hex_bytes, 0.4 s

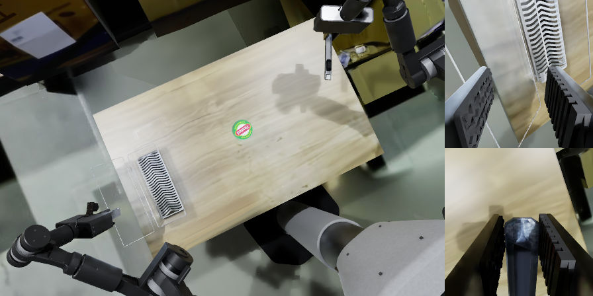R 346 985 444, -1 100 1, 100 1 -5, 21. L -341 1005 -119, 44 87 23, 88 -47 9, 34. Camera 1169, 0 100 8, 100 0 0

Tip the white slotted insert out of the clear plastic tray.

800800800800800800FFF70997BA1E66C937D4B948
